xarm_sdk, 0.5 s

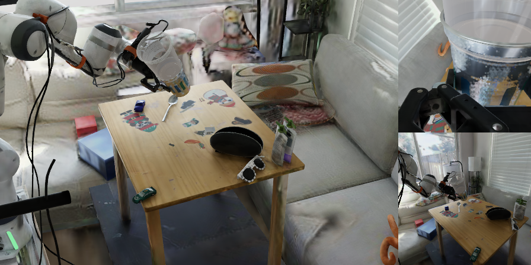R 635 118 129, 53 -81 -27, -78 -34 -52, 78. Camera 71 -1202 875, 37 75 -56, 90 -44 0
arm.set_servo_cartesian([635.1, 117.9, 129.2, -117.1, -54.4, -124.4])
arm.set_gripper_position(752)

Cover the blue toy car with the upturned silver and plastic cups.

arm.set_servo_cartesian([606.6, 139.0, 167.5, -96.0, -18.3, -142.4])
arm.set_gripper_position(750)
